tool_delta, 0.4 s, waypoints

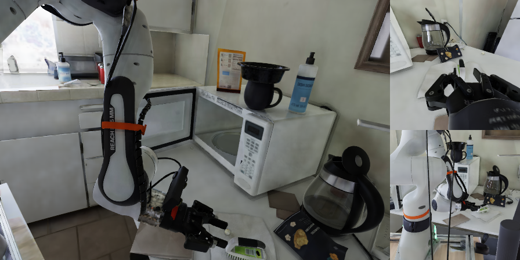R 114 463 420, 96 27 -12, -12 1 -99, 57. Camera 542, 3 39 92, 100 -8 0

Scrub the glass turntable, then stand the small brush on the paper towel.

R544501456500499499501
